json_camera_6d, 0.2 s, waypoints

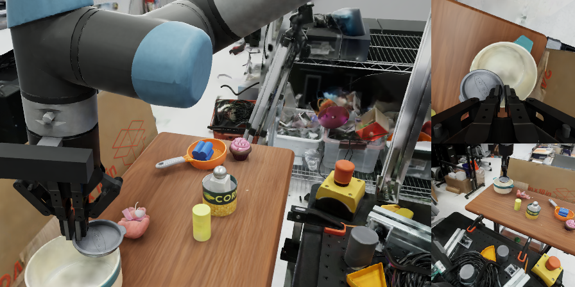R -187 109 495, -11 86 50, -99 -7 -9, 6. Camera 461, 0 -86 -50
{"arm": {"position": [-0.187, 0.109, 0.495], "rotation": [0.036, 0.509, -0.860, -0.994, -0.073, -0.085], "gripper": 0.006}}

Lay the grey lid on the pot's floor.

{"arm": {"position": [-0.222, 0.109, 0.483], "rotation": [0.036, 0.504, -0.863, -0.992, -0.086, -0.092], "gripper": 0.000}}
